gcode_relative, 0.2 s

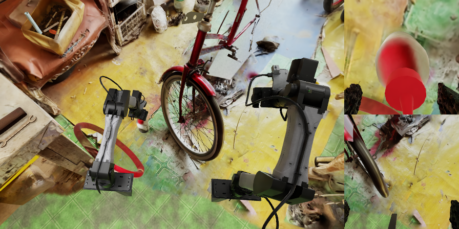R 278 -323 798, 49 0 -87, 3 -100 1, 94. L 462 243 205, 14 -5 -99, -21 -98 2, 73. Camera -126 -2 1424, 45 2 -89, 6 -100 1

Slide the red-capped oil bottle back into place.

T2 G91 G1 X0.0 Y0.0 Z0.0 A0.0 B0.0 C0.0 S80.0
